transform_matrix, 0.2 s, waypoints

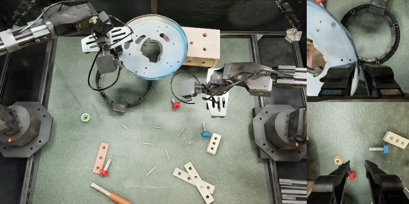R 78 -198 124, 1 -1 -100, -100 0 -1, 27. L 227 115 185, 5 -19 -98, -18 96 -20, 8. Camera -181 -7 887, 32 0 -95, 2 -100 0
right matrix: -0.003 -1.000 0.007 0.078 -1.000 0.003 -0.014 -0.198 0.014 -0.008 -1.000 0.124; gripper: 0.027
left matrix: -0.983 -0.179 0.051 0.227 -0.185 0.964 -0.192 0.115 -0.015 -0.198 -0.980 0.185; gripper: 0.008

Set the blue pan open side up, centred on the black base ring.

right matrix: 0.006 -1.000 0.007 0.077 -1.000 -0.006 -0.019 -0.198 0.019 -0.007 -1.000 0.124; gripper: 0.026
left matrix: -0.984 -0.174 0.038 0.206 -0.178 0.967 -0.183 0.184 -0.005 -0.187 -0.982 0.176; gripper: 0.000
